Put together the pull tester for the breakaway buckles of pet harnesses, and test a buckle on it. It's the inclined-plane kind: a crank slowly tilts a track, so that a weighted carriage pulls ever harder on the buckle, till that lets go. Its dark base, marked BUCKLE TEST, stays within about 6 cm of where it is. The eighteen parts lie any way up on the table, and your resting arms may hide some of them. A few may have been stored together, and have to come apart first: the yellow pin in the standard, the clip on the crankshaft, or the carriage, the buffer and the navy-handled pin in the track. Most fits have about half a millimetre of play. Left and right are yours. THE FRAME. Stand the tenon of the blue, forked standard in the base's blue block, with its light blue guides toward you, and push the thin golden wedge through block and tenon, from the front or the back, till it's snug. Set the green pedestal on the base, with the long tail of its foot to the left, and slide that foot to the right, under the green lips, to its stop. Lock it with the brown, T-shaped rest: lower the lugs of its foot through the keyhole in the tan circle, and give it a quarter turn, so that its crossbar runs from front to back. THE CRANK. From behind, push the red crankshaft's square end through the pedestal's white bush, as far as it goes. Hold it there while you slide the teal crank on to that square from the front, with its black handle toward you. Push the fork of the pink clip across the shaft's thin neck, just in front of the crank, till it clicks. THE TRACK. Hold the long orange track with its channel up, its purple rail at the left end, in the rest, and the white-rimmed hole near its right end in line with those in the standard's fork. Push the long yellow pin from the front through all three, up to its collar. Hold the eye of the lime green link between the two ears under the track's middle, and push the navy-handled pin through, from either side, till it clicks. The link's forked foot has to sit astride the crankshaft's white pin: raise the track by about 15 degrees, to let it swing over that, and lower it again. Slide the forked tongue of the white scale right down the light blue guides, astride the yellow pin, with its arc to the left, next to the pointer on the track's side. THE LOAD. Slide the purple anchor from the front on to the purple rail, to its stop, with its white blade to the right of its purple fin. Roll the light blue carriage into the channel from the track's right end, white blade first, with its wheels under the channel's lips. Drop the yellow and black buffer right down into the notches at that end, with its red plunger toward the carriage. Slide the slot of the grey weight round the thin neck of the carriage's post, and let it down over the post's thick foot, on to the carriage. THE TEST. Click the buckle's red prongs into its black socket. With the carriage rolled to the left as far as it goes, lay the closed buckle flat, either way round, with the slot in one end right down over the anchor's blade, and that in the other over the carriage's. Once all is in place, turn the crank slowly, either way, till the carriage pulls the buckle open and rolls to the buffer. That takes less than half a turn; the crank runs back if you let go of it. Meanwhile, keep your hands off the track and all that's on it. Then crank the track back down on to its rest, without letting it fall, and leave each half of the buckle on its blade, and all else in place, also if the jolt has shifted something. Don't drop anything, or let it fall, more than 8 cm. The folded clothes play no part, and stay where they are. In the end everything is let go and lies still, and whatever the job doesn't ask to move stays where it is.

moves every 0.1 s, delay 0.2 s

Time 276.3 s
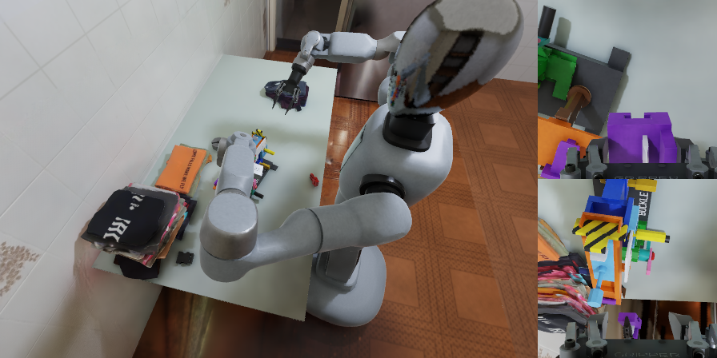C556 R513678456457559432589514457058e635632493 L464709369474597503486499401058e488598282

L514495515500510500490
L508503513500511500490e496506504
L506509514500515500490e495510503
L506509510500511499490
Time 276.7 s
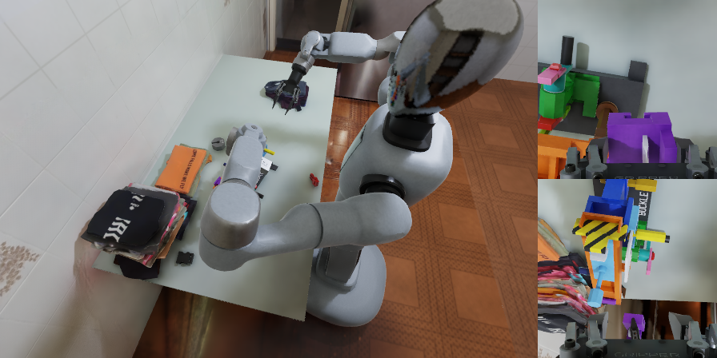C556 R513678456457559432589514457058e635632493 L470706376475597508468499405058e488596285

L499507506500505500490
L495507506
L495508504500501500490
L496508503500502500490
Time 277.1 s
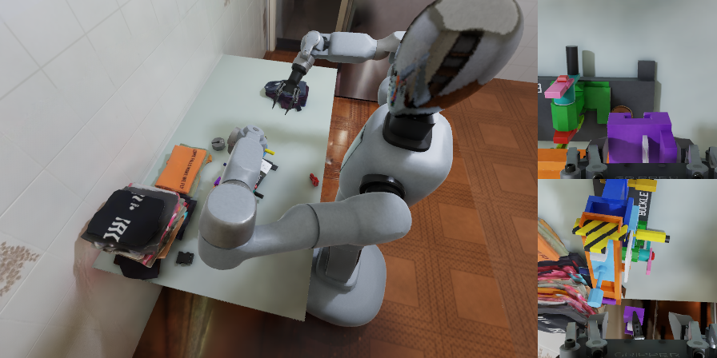C556 R513678456457559432589514457058e635632493 L471709380476597511456499410058e486599287

L496507502
L497507502
L496506503500501500490
L497505502
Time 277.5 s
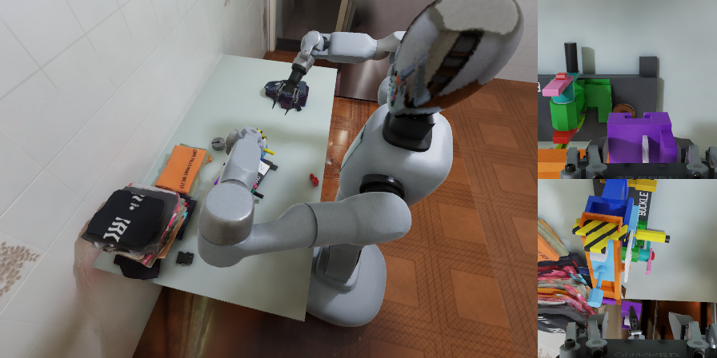C556 R513678456457559432589514457058e635632493 L470712381476597511454499411058e485600288

L498503500
hold
hold
hold
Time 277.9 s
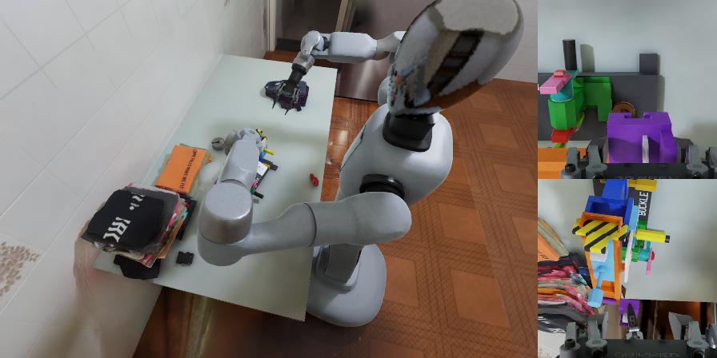C556 R513678456457559432589514457058e635632493 L469713382477596512454499411058e485601289

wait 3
L499501501
L498503502500501500490
L497503501
L497503501500501500490
L497502501
L498501501
L498501501
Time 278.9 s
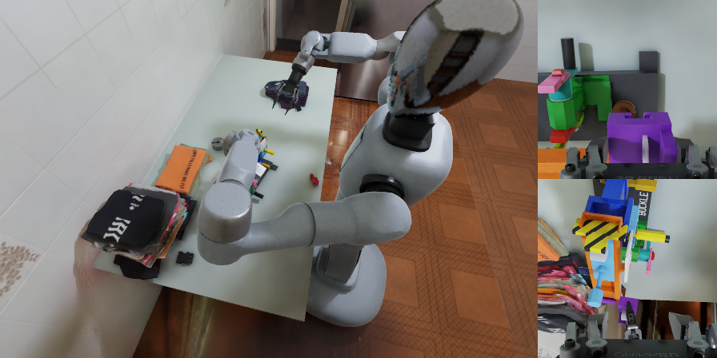C556 R513678456457559432589514457058e635632493 L468714382477596512452499412058e484602289

L497501502
L497501502
L498501501
L498501501
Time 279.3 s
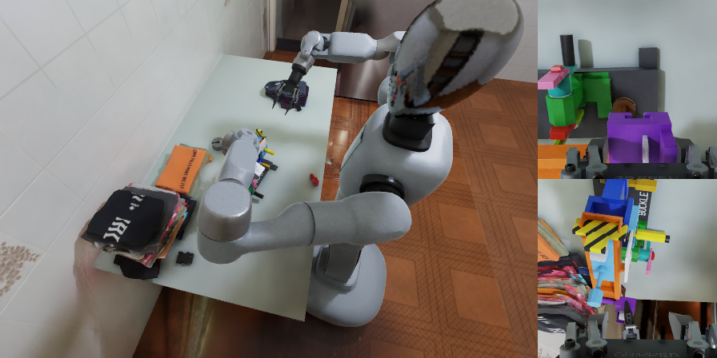C556 R513678456457559432589514457058e635632493 L466714383476596512452499412058e484602290

L498501501
L498501502
L498501502
L496501502
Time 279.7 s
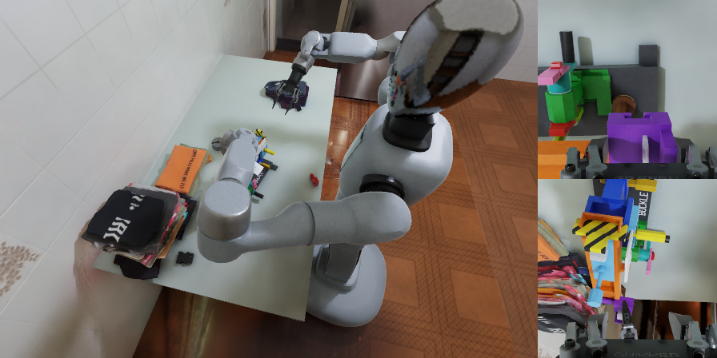C556 R513678456457559432589514457058e635632493 L465714383476596512452499412058e484602291

L495501503
L494501503
L494501503
L494501504
